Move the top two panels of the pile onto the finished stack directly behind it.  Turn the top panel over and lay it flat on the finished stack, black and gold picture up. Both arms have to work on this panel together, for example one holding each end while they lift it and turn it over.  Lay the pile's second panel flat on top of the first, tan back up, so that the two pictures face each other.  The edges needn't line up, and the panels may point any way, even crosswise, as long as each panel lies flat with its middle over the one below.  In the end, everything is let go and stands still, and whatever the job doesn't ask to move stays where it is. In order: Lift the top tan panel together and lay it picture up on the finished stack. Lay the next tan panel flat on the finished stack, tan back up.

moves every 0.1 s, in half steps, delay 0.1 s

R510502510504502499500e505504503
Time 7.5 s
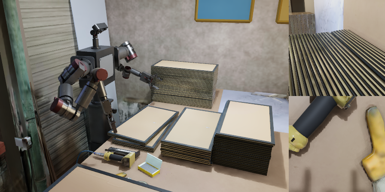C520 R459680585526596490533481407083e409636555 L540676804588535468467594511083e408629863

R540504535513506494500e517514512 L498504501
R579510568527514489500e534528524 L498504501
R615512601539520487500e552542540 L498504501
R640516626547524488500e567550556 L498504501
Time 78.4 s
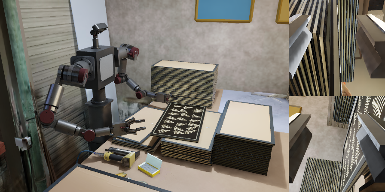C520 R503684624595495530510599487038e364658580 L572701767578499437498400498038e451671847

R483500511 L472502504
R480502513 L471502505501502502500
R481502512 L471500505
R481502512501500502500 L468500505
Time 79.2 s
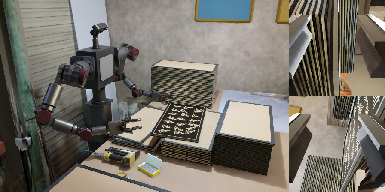C520 R496685628596495529509599488038e358658584 L561700769577501436500400498038e443667850

R481504512 L470502504
R481502512501500502500 L470502504501502502500
R485502510 L475500504
R485504510 L476500501501502502500
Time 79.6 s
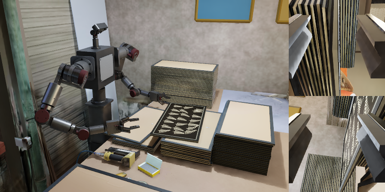C520 R493685631596496528508599488038e355657586 L555700770576502435500400498038e439665852

R483502511501502502500 L473500501
R481502512 L470500504502502503500
R481504512 L470502504
R481504512502500503500 L468502502
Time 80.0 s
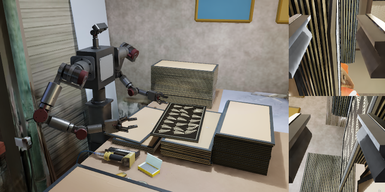C520 R489685633596496527507599489038e352656589 L550700770575503434502400497038e435662854

R486504511 L476502501
R484504512 L476500501500502503500e491486515
R481504512 L473500501e489484519
R481504512501502502500 L471502502502502503500
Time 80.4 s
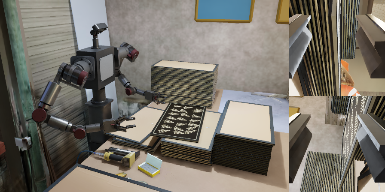C520 R486686635596497527506599489038e349655590 L544700770574504433503400497038e431660855

R481504512 L471502502
R480504513502502503500 L470502504502502503500
R485504510 L476502501
R484504512 L476500501
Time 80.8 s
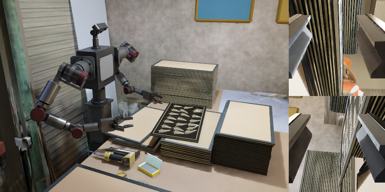C520 R482687638596498526505599490038e346654593 L539700770573506432504400495038e428657857

R483504514500500503500 L473500501501502502500
R480506513 L470502501501504504500
R480506513500502503500 L470502501
R480506513 L469502499
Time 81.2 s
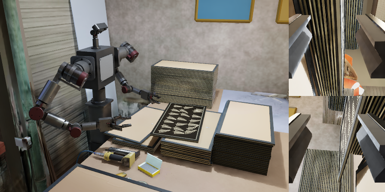C520 R479687640597499526503599490038e344652595 L533700770572508431506400495038e426654858

R483506511502500503500 L477502500501502502500
R485504510 L477502500e493486511
R481506512502502503500 L473500498502502503500
R478506515 L469502499
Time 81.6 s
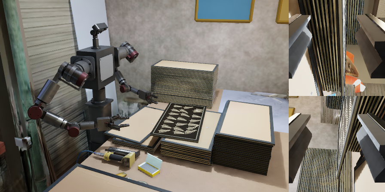C520 R476688642597501525502600490038e341651597 L528700770571509430507400494038e423651859

R478506515501502504500 L469502499502502503500
R480506513 L472502499
R485506510 L479500499
R484506512 L477502500501502502500
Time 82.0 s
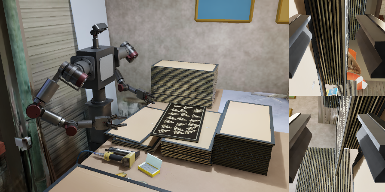C520 R472689645597502524500600491038e338649600 L523700770570511429508401493038e420648861

R481506515501500504500 L473502498502504503500e496484514
R478508515 L470504498
R478508515501502504500 L470504498502502503500
R478506515 L470502498
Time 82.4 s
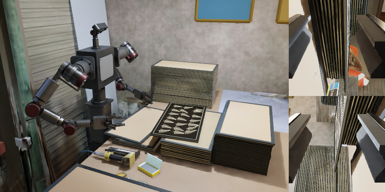C520 R468690648597504524498600491038e336648602 L517700769568513428509401491038e419645862

R485506510 L479502499501502502500
R485506510502500503500 L479502499500502503500
R480508513 L475502497502502503500
R477510516501502504500 L471504495502502503500
